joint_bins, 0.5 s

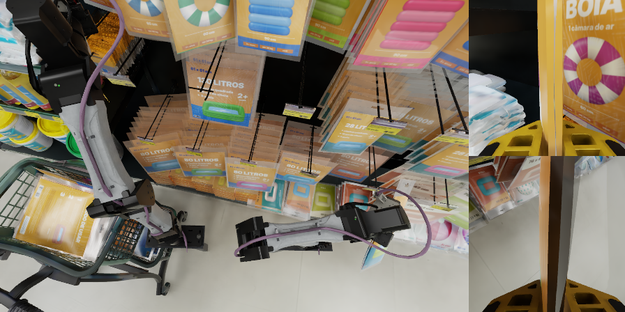R joints -81 32 31 -45 4 -48, 21 -439 998, 5 -70 -71, -59 -59 55, 12. L joints 17 97 135 -34 -8 3, 416 385 1448, 90 42 7, 43 -90 -4, 8. Camera -78 4 1736, 42 2 -91, 2 -100 -1

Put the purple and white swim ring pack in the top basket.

128 128 128 128 128 128 1 154 95 97 128 150 123 0
